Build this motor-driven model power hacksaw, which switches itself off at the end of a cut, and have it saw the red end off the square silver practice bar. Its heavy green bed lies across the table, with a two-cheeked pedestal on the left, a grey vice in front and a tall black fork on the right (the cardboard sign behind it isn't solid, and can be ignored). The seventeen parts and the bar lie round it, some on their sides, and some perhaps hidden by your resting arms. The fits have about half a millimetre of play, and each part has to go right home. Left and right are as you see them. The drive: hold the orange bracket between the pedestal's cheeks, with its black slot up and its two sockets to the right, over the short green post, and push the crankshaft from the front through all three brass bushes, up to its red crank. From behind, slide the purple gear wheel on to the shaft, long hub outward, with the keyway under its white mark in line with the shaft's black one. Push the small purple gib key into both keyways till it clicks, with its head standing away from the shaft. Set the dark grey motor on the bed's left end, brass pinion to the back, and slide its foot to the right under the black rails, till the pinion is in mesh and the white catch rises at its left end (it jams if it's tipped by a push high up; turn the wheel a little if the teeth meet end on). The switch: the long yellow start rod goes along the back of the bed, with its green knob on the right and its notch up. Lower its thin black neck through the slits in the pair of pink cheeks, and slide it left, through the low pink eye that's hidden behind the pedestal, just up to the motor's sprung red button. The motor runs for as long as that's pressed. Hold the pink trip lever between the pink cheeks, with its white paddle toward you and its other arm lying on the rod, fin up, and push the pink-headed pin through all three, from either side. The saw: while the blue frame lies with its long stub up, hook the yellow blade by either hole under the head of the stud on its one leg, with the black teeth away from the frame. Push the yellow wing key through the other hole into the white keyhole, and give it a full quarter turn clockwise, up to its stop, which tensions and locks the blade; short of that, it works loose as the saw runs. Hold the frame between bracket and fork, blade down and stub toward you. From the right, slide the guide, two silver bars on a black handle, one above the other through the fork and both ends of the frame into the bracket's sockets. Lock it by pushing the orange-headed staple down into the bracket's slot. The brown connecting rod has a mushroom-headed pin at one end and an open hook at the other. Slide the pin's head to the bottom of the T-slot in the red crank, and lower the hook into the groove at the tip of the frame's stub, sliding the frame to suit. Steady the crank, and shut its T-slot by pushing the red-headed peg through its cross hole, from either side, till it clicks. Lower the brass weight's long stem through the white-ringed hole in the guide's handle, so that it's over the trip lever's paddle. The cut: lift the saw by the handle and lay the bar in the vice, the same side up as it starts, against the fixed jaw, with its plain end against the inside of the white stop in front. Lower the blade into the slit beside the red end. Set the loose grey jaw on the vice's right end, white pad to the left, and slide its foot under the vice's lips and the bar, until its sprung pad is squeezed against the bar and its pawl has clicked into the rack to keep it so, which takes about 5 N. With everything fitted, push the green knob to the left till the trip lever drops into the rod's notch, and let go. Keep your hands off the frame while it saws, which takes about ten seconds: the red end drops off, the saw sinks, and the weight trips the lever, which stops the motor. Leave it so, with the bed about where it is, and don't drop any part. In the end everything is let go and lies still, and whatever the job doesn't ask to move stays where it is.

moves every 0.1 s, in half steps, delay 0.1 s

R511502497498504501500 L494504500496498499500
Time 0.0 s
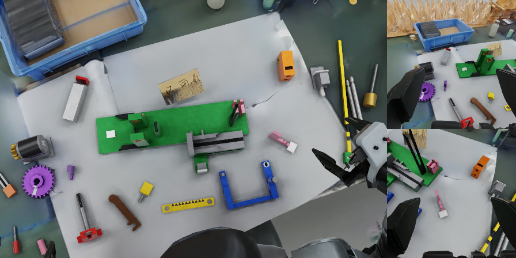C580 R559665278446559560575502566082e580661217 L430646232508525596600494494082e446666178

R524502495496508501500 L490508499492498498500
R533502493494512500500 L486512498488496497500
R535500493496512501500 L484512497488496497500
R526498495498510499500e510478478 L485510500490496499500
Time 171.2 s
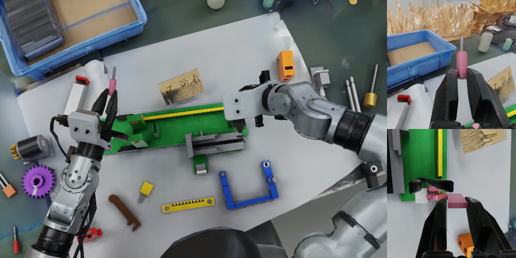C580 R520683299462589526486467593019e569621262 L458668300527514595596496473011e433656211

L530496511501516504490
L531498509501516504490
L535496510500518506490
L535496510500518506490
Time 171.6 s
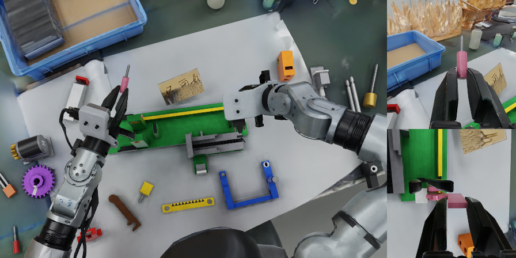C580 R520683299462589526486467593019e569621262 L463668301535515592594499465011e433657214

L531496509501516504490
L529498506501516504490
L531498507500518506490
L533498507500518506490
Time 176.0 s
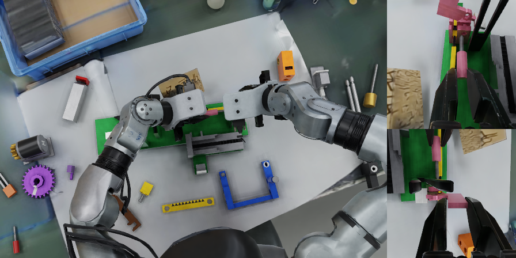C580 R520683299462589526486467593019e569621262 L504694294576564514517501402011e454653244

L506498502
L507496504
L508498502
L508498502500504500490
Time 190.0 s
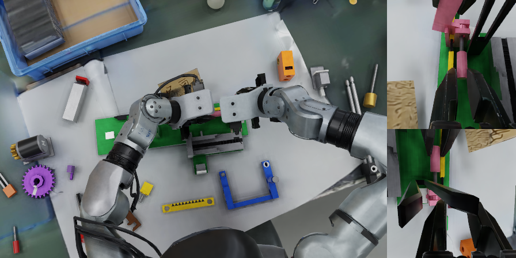C580 R519689300463589527485466593020e568624263 L508696294575565510514500401011e459653246

L510502501
L506502502
L506502502
L508500502
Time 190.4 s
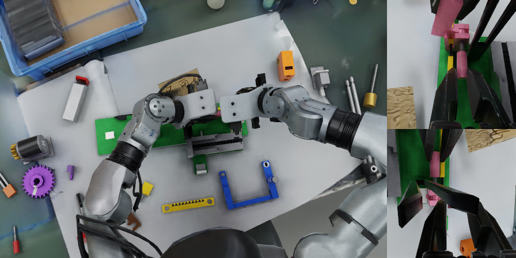C580 R519689300463589527485466593020e568624263 L509697294575565510514500401011e460653246

L508500500
L510500501
L510500501
L510500503
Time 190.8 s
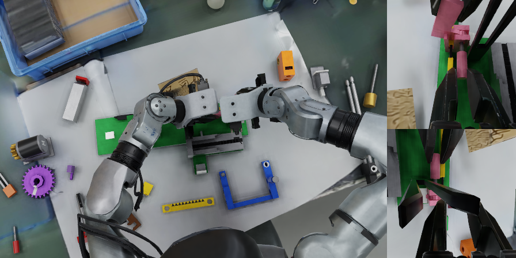C580 R519689300463589527485466593020e568624263 L510697294575566510514499401011e461653247

L510502503501500498490
L512502503
L508500502
L506500500
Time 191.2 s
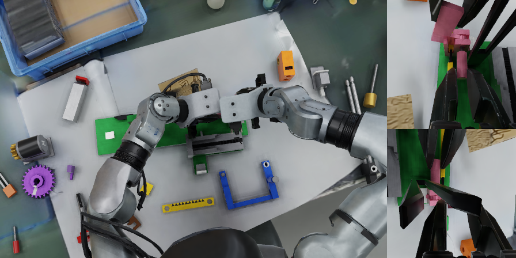C580 R519689300463589527485466593020e568624263 L512697294575565510514499401011e462654247

hold
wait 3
R500500500500500500514
R500500500500500500509
R498500499500500500506
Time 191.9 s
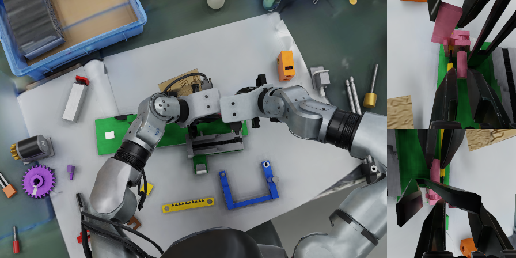C580 R520689300464589528486466593028e568624263 L512697294575565510514499401011e462654247

R493500496
R495500496
R493500496
R493500496
R493500496
R493500496
R493500496
R495500496
R493500496
R493500496
R495500496
R495500496
R495500496
R495500496
R495500496
R495500496
R495500496
R495500496
R495500496
R497500497
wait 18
R506484495
R513468489
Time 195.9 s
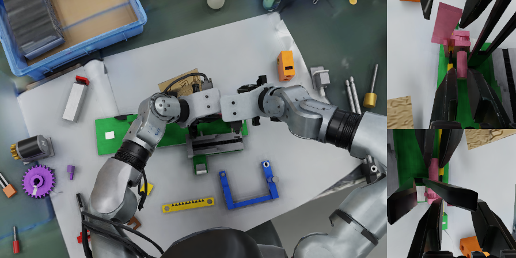C580 R520689300463589527485465593028e568623263 L512697294575565510514499401011e462654247

R520458487
R527458491
R518474495
R513490499
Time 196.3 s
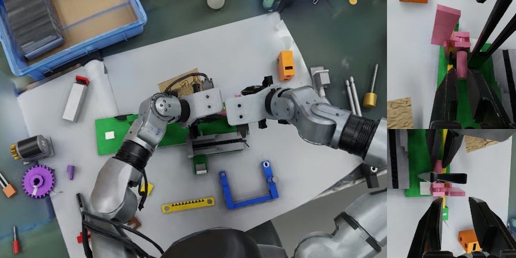C580 R522682297462589527484465592028e571620260 L512697294575565510514499401011e462654247

R510498503
R509498507
R510498507
R510498507
R509496507
R509498507
R510498507
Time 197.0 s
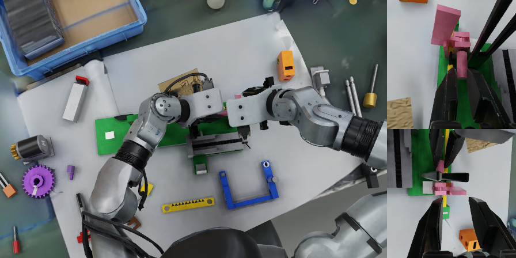C580 R522681297462589526483466593028e572620259 L512697294575565510514499401011e462654247

R510498509
R510498509
R510498509
R509498507
R509498507
R509498507
R509498507
R507498504
R507498506
R507498506
R507498506
R507498504
R507498504
R505500504
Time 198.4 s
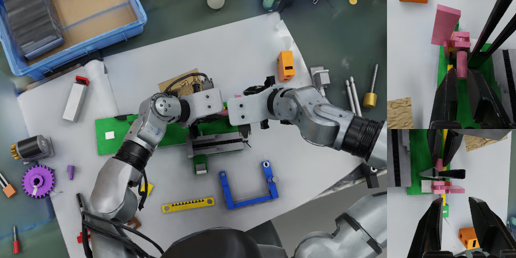C580 R522681297463589527484466593028e572620259 L512697294575565510514499401011e462654247

R503500503
R503500503
R505500504
R503500503 L502502501
R503500503 L506502502
R503500503 L508500502
R503500503 L510500501
R503500503 L508500500
